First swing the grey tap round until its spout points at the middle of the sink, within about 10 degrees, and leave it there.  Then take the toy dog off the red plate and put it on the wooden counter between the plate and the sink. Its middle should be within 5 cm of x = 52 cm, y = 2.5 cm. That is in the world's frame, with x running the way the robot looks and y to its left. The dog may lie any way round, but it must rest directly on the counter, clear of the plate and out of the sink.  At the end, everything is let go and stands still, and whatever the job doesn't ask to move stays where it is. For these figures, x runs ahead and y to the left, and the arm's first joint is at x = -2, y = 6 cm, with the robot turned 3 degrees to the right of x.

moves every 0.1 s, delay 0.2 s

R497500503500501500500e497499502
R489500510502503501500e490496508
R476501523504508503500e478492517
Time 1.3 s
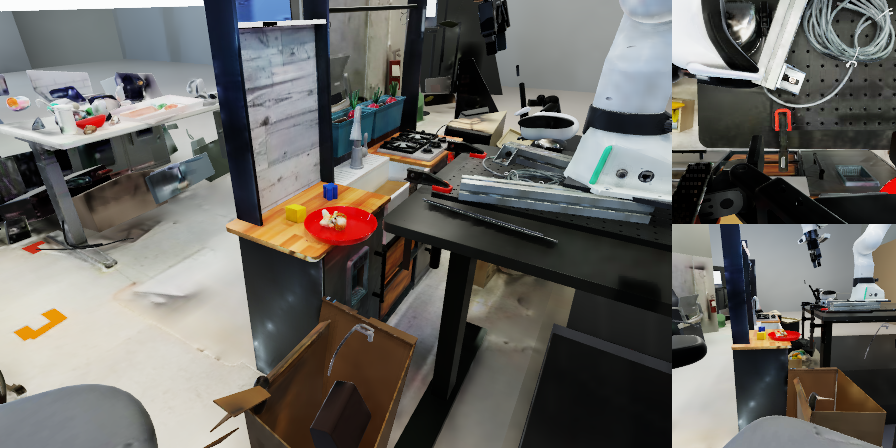C529 R592523496523597489449502414088e655413425

R459502538506513505500e464489528
R444506552506517506500e448486542
R432512564507521507500e433487554
R422521575507524508500e422492566
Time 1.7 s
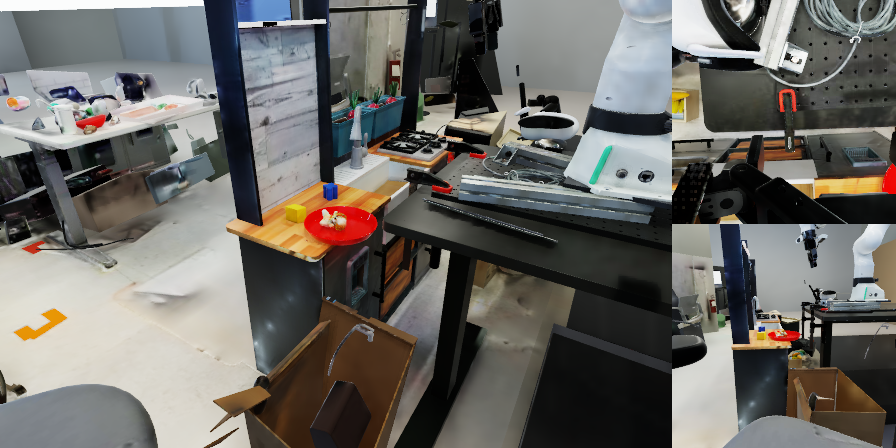C529 R586524501518598492443504418088e651412429

R415531583506527509500e415500575
R411541588506529511500e412510582
R410551590505530512500e413522586
R435541566502522508500e436521566
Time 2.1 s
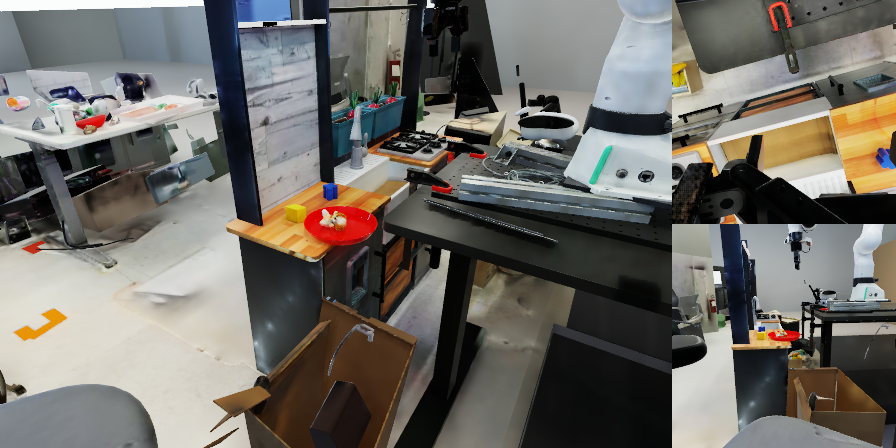C529 R561529524504600500423503436088e631410445

R438546564502522509500e441529565
R437549566503525511500e446537563
R434555570503528513500e447545565
R438561568502528514500e450552565
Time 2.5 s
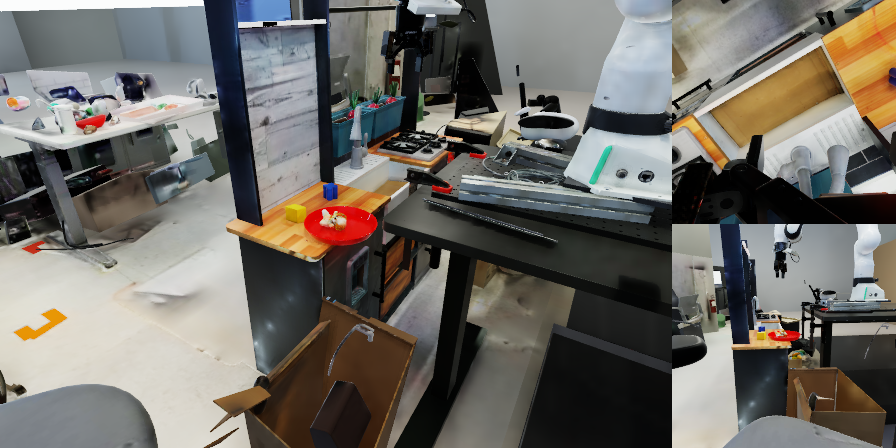C529 R544541541496600504412498453088e614415462

R445563562502526513500e456555561
R455558554501523512500e464553552
R464547543500518510500e474545541
R474531531500513508500e483533528
